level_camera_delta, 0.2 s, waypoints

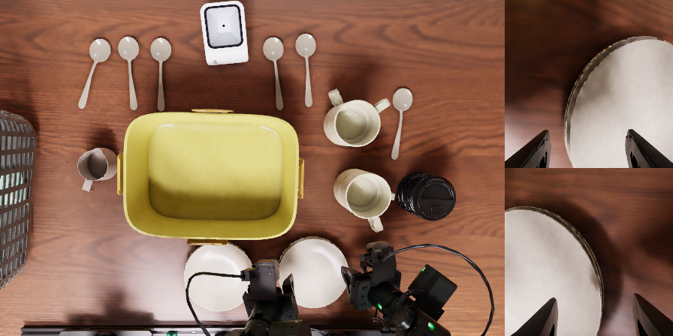R 228 960 -283, -38 89 25, 92 37 12, 46. L 72 958 -307, 32 87 37, 92 -38 11, 46. Camera 1018, 1 100 -7, 100 -1 0

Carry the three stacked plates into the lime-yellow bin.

R487531494498500502499 L506531499500499500501
